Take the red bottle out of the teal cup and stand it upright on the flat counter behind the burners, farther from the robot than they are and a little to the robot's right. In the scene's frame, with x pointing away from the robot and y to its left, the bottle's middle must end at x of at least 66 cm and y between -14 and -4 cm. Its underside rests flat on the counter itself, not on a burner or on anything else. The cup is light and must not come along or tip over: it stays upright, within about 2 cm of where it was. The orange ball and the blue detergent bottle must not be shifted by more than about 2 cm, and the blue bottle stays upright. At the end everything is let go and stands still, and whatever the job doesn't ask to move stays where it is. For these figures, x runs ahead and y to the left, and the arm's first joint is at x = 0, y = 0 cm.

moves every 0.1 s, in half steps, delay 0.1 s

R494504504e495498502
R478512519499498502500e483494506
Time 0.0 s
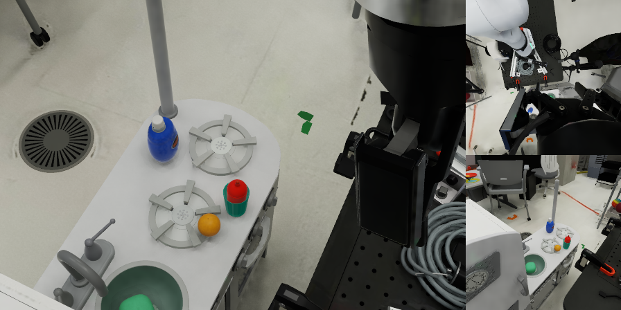C558 R534591298522597488444502417087e636530294

R452528542500498504500e461486513
R422546571502494507500e435480524
R394570603502492507500e405474535
R376594630502488507500e378472550
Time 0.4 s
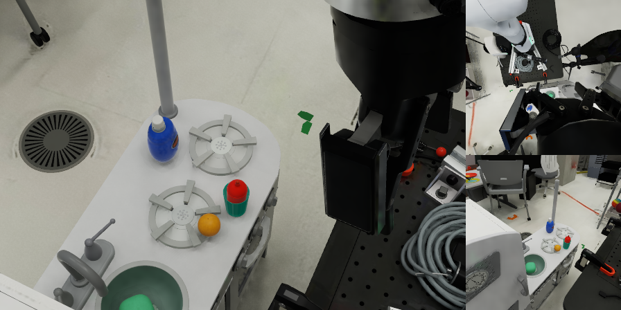C558 R528594303519597489445501417087e632529296

R362618655502486507500e355476565
R355642674502482507500e339484580
R356664687503478508500e325496594
R394620637502482505500e367502574
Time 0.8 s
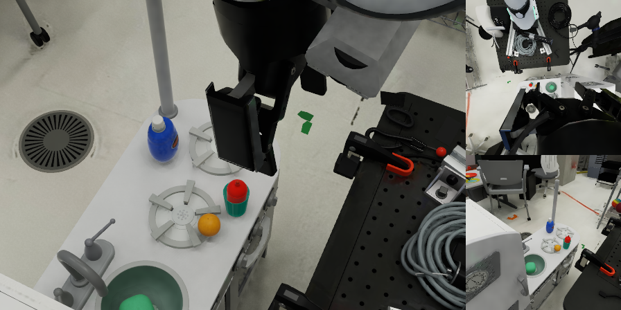C558 R510612324515598492450500413087e615526304

R403636643502480505500e365516584
R407656655505474508500e362532593
R410694680507468509500e351550610
R434654635504474506500e383544588
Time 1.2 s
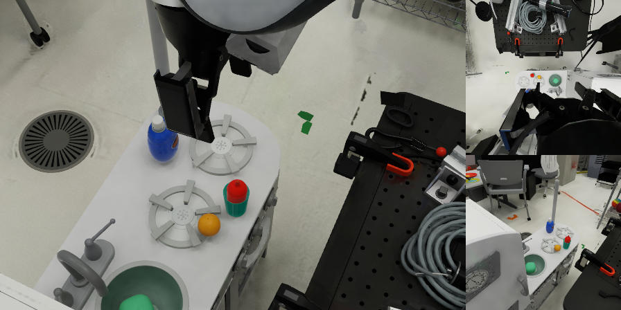C558 R497635347512599495459500409087e596528316

R446678636502472505500e380562602
R452696636503468508500e383578610
R465724643505462510500e384600620
R477674607503470508500e413582593
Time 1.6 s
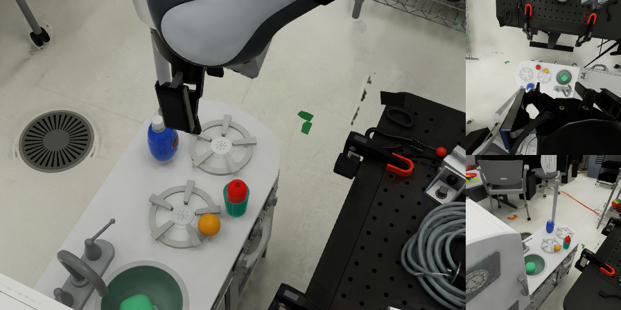C558 R492663367510599498472501404087e579536330

R492686600502470507500e418596597
R501690592501466509500e427606596
R514706587502462511500e432620600
R528716577500460511500e440632601
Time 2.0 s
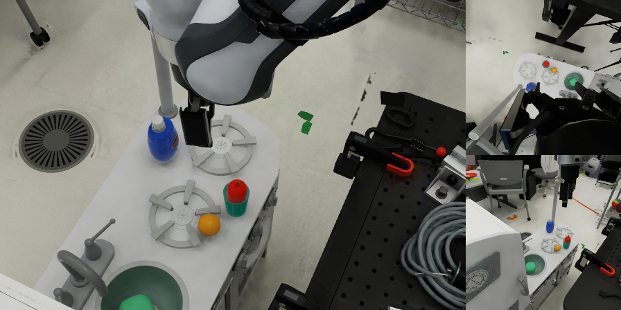C558 R493692381507600500487501401087e567549344

R535708560498462510500e451634595
R533682543498466510500e464624583
R527648532500472511500e476608564
R517608522500476511500e485584546
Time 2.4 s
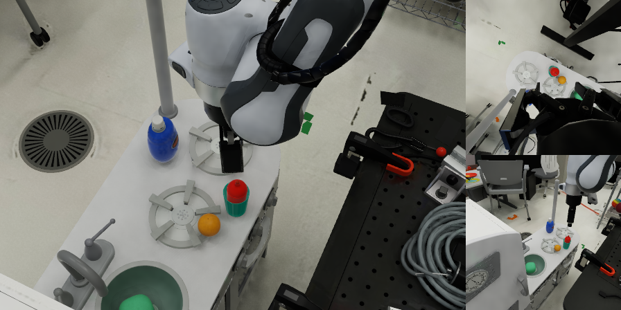C558 R501723387504600499504499400087e560566357

R506568519501482509500e491556529
R494532517502488507500e496530516
R487508518504492506500
R487496518505494504500
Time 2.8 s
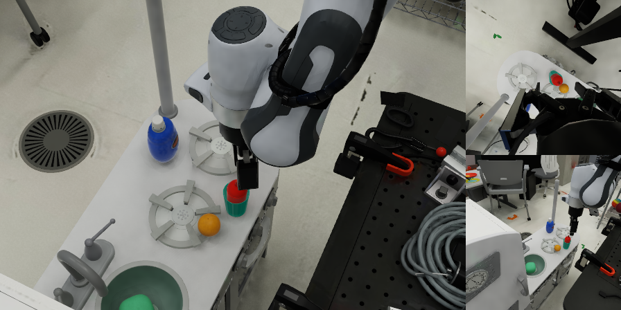C558 R505735388501600497511497401087e558575362

R487494517503496503500
R491494514
R493496512
R496496511
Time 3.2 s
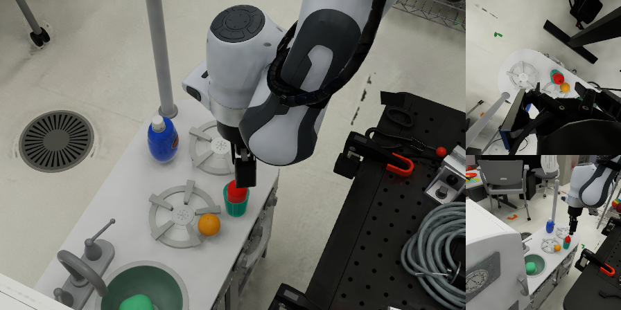C558 R504735389501600498512498401087e558576362

R497498507
R500500506
hold
hold
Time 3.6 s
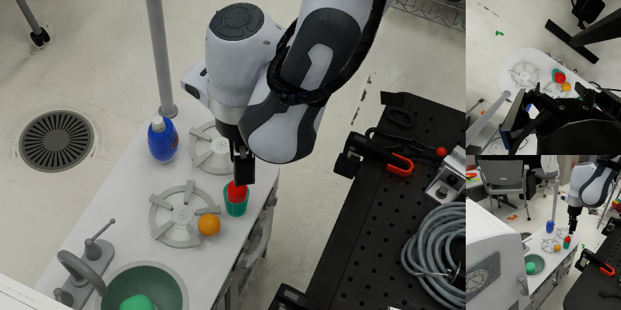C558 R503734390500600499513499401087e558576362

hold
hold
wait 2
R498516484
R496530471
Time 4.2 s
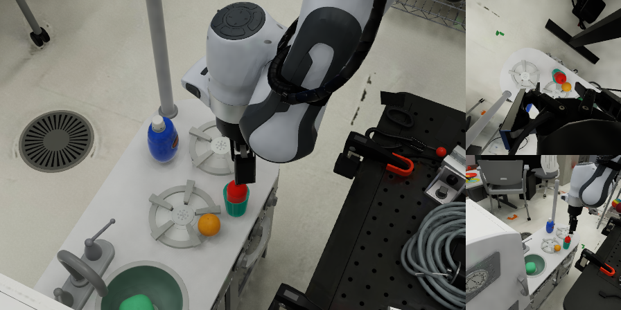C558 R503734390500600499513499401087e558576362

R496528471
R495536473
R495536479
R494536487
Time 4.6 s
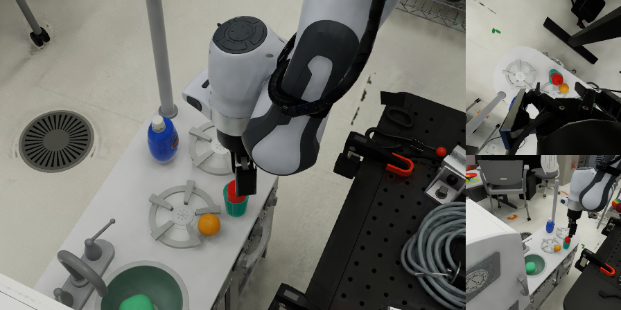C558 R503739386499600498514498401087e556579362

R495534492
R493528495504504500500
R493524497504504500500
R494522500504504500500
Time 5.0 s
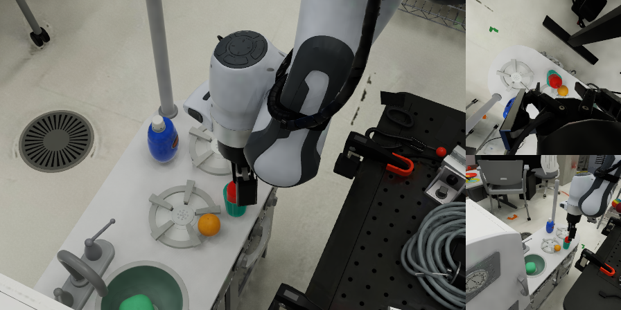C558 R503743384499600497515498401087e555582362

R493520502503506497500
R493516502503506497500
R493516502503506497500
R495514502503504499500
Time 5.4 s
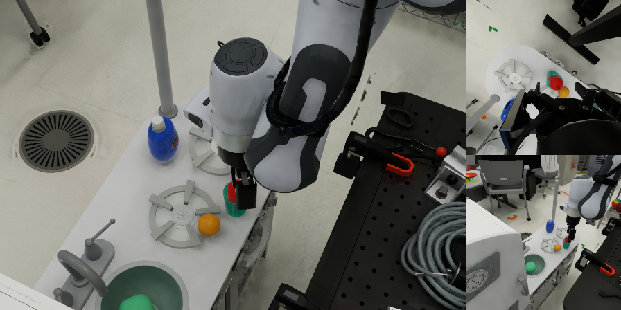C558 R503746384499600498515498401087e554585362

R496512500
R495508502
R495504502
R495502502
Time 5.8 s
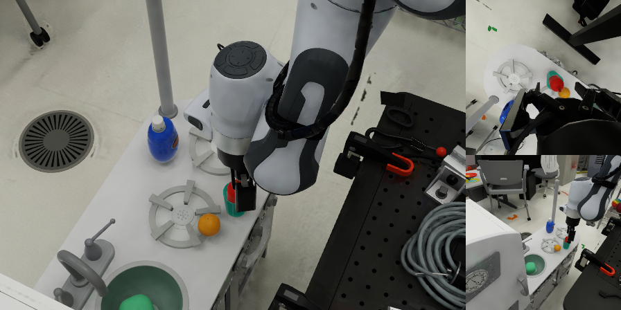C558 R503747384499600498515498401087e553586362

R497500501
hold
hold
hold
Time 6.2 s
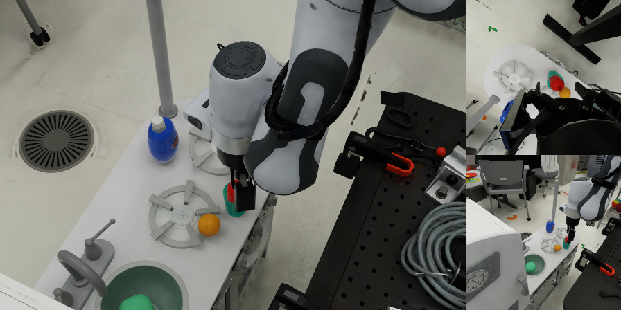C558 R503747384499600498514498401087e553586362

hold
hold
R499500502501502498460
R501500503500500500460
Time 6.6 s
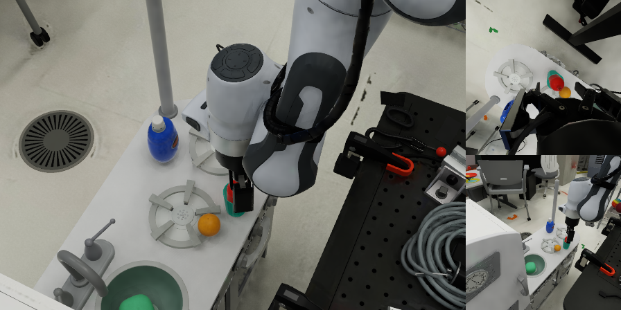C558 R502748384499600499513499401086e552586361

R502500501500500500460
R502500501500500500460
R501500498500500500460
R501500498500500500460
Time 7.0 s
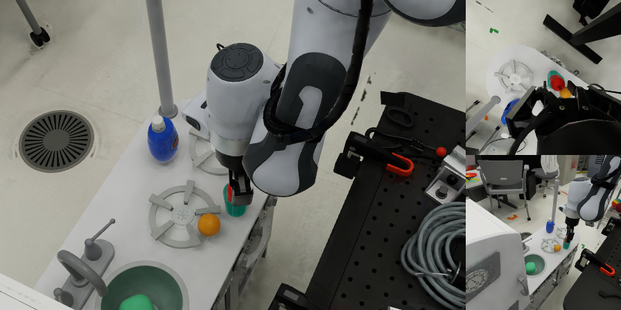C558 R502748385499600499513499401052e552586361

R501500498500500500460
R501500498500500500462
R501500498500500500466
R501500498500500500466
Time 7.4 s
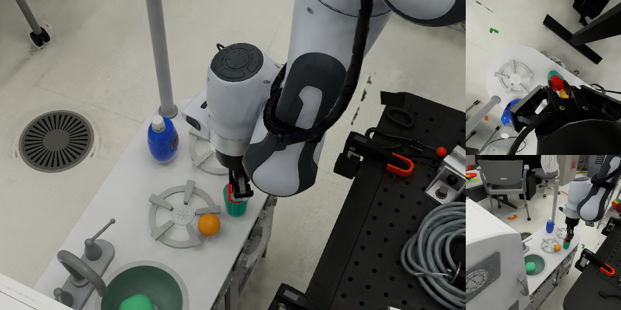C558 R502748385499600499513499401034e552586361

R501500498500500500466
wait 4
R503494497
R506486496
R506476496
R506464496
R506448496
R505432498
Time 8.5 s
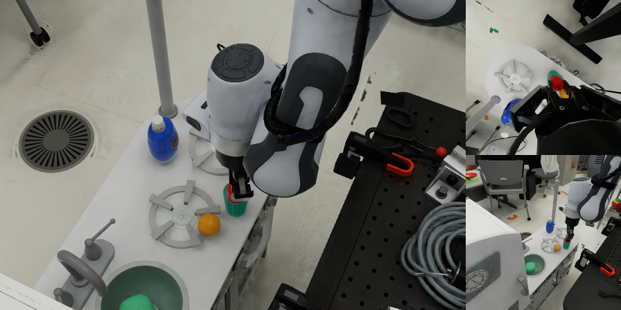C558 R502747384499600500513500401034e552585361

R505416498
R507406494
R510396491
R513388488496500494490
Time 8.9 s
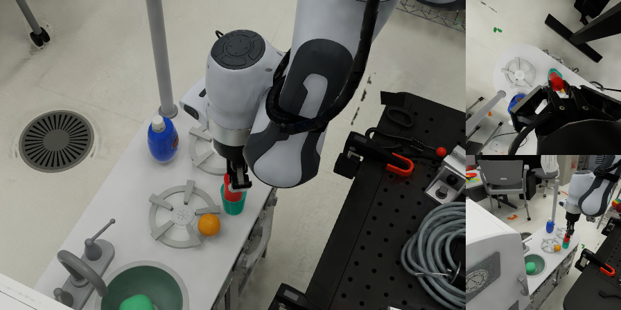C558 R501739385497600501513501401034e554579359

R518410487494500493490
R520434486494502493490
R521460489493502495490
R522476487493502495490
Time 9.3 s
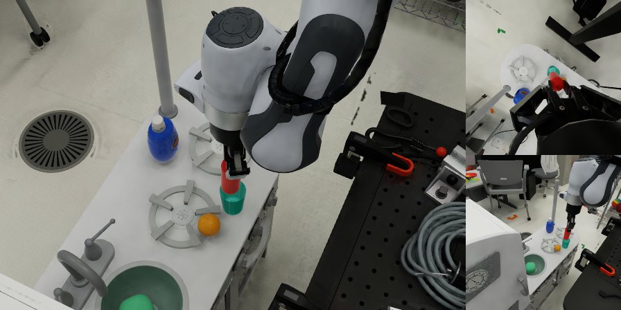C558 R500729385498600502513502401034e557571358

R519482488493502495490
R514482490495500496490
R511480494
R505482498
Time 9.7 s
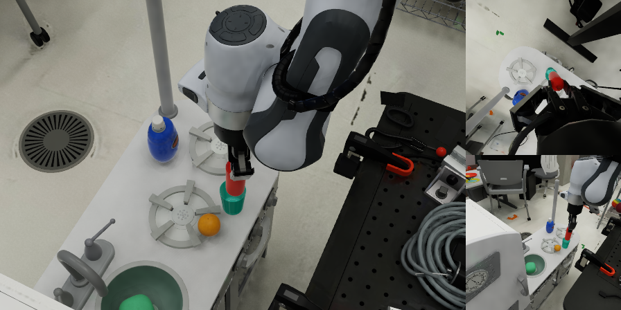C558 R502729384499600500512500401034e558570358

R503488499
R503496499
hold
R500506500
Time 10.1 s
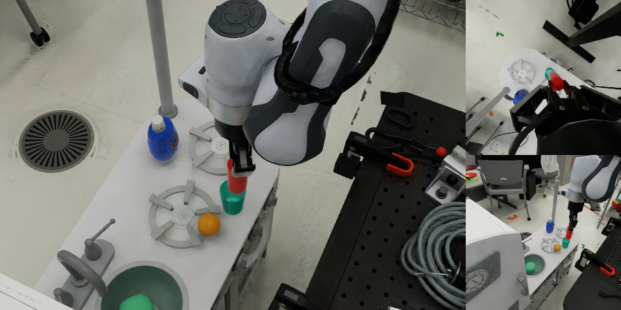C558 R503726384500600499512499401034e559568358

R499506502
R497504503
R497504503
R497504503
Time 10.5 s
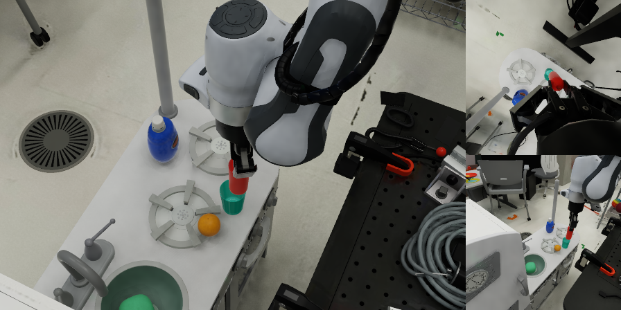C558 R503726384500600499513499401034e559568358

R497504503
R497504503
R497504503
R479504509500510500490
R461504513500520500490
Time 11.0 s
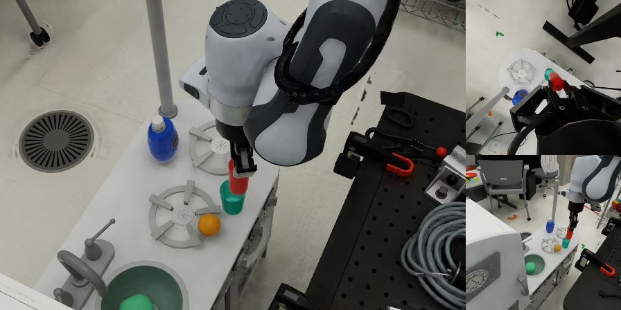C558 R503726384500600499513499401034e559568358

R446506518500536500490
R435508518500546500490
R432512515501554498490
R434514516501556498490
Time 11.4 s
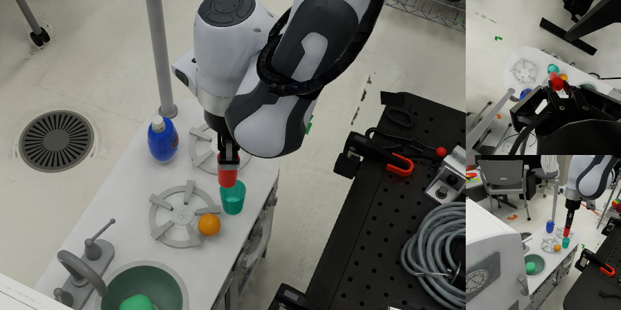C558 R497725387499600499497499400034e558569357

R435516518501558496490
R440516522501560496490
R441518527503560497490
R442518529504560495490
